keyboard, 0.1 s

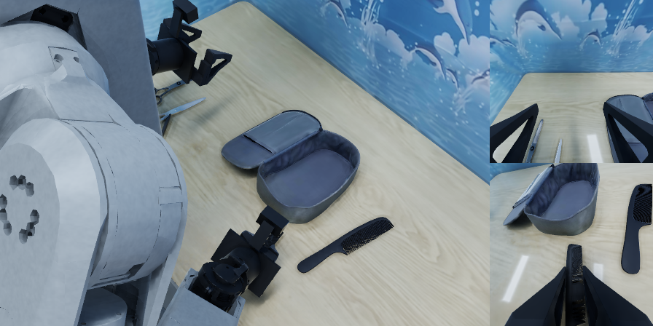R 33 928 532, 37 60 71, 79 20 -58, 24. L -64 782 882, 72 34 60, 64 1 -77, 89. Camera 948, 0 79 61, 100 0 0

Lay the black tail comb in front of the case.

R> a1 x10 L> x1
